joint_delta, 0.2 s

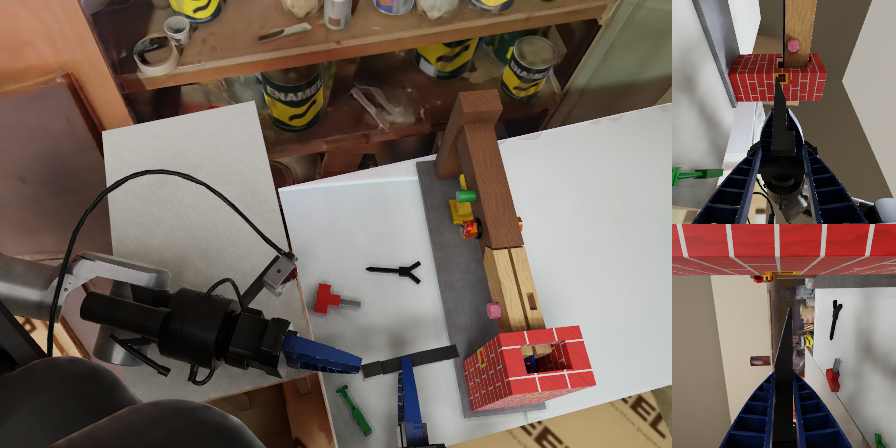R joints 1 -52 56 -120 -54 -24 -34, 284 -6 104, 68 73 -1, -1 0 -100, 16. L joints 10 61 -43 -121 6 -27 -18, 242 44 107, 50 -87 0, 2 1 100, 42. Camera 152 -21 775, 29 28 -91, 69 -72 0

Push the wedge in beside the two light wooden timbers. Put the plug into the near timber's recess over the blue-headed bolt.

R500500500500500500500484 L477482489499497525497501
